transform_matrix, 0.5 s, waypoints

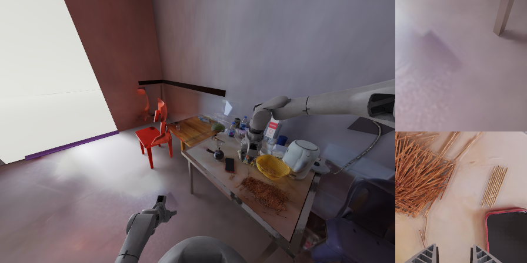R 561 -278 150, 16 -6 -99, 39 92 1, 26. L 429 234 -188, 50 1 -87, -2 -100 -2, 119. Base. Camera 41 25 660, 87 0 -50, 0 -100 0
right matrix: -0.908 0.388 0.157 0.561 0.384 0.921 -0.059 -0.278 -0.167 0.007 -0.986 0.150; gripper: 0.026
left matrix: 0.868 -0.017 0.496 0.429 -0.023 -1.000 0.006 0.234 0.495 -0.016 -0.869 -0.188; gripper: 0.119
base: 0.000 0.000 0.000

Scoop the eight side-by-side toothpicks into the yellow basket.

right matrix: -0.810 0.586 0.026 0.557 0.586 0.811 -0.012 -0.219 -0.028 0.005 -1.000 0.086; gripper: 0.028
left matrix: 0.869 -0.017 0.495 0.429 -0.023 -1.000 0.006 0.234 0.495 -0.016 -0.869 -0.188
